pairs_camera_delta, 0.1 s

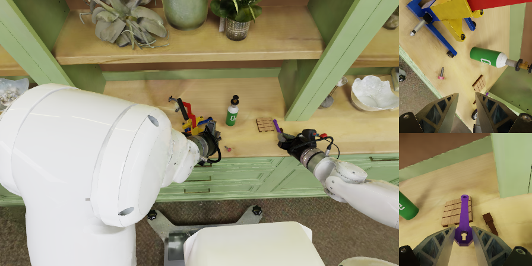R 327 13 866, -27 -45 85, 94 8 34, 24. L 65 20 753, 45 -14 88, 25 -93 -27, 21. Camera 809, 0 -50 -87

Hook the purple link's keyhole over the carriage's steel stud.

R: position x=-15 y=-3 z=+2 rotation rx=+0.7 ry=-3.9 rz=-3.1 grip=-24 | L: position x=+36 y=+2 z=-1 rotation rx=+3.8 ry=+1.6 rz=+3.9 grip=-1
